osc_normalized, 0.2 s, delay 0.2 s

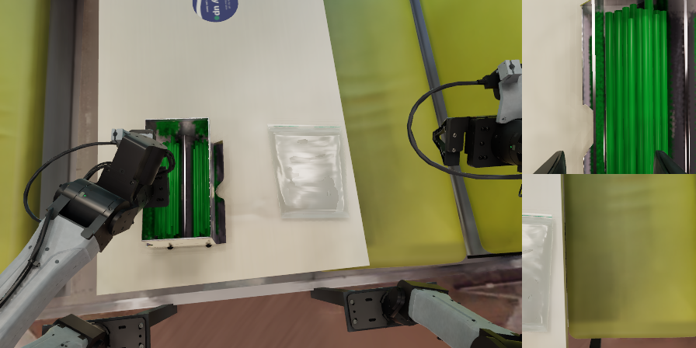R 269 -360 319, 47 -2 -88, -2 -100 2, 98. L 289 171 140, 43 -1 -90, -5 -100 -1, 44. Camera 91 11 832, 27 -8 -96, -10 -99 5

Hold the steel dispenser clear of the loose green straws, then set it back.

[0.000, 0.000, 0.000, 0.000, 0.000, 0.000, -1.00, 0.003, 0.001, 0.002, -0.001, 0.001, -0.004, 0.11]
